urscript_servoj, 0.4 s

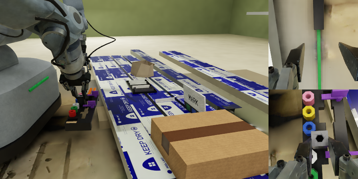R joints -34 29 -53 117 15 -25 -27, 199 -60 180, -3 55 -84, 100 5 -1, 22. L joints 46 -2 61 -112 -17 18 8, 104 363 108, 4 -16 -99, -97 -24 0, 49. Camera 379 -722 448, 1 94 -34, 100 -1 0
servoj([-0.5853, 0.5087, -0.9200, 2.0357, 0.2607, -0.4318, -0.4788]) # right
rq_move(200) # right
servoj([0.7967, -0.0408, 1.0565, -1.9476, -0.2994, 0.3144, 0.1423]) # left
rq_move(133) # left

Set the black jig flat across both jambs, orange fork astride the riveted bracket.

servoj([-0.7079, 0.6007, -0.8066, 2.0668, 0.4675, -0.6317, -0.1690]) # right
rq_move(255) # right
rq_move(130) # left
